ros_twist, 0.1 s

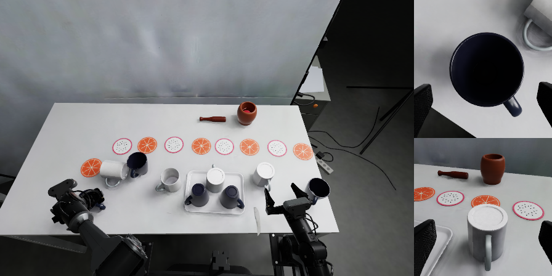R 179 -261 172, 96 16 -22, 17 -99 0, 100. L 164 470 139, 40 25 -88, 53 -85 0, 100. Camera -94 26 952, 55 -2 -84, -4 -100 0

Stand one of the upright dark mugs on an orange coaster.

right_twist: {linear: {x: 0.000, y: 0.000, z: 0.000}, angular: {x: 0.00, y: 0.00, z: 0.00}}
right_gripper: {position: 0.100}
left_twist: {linear: {x: 0.049, y: 0.033, z: -0.119}, angular: {x: 0.00, y: 0.00, z: 0.00}}
left_gripper: {position: 0.100}
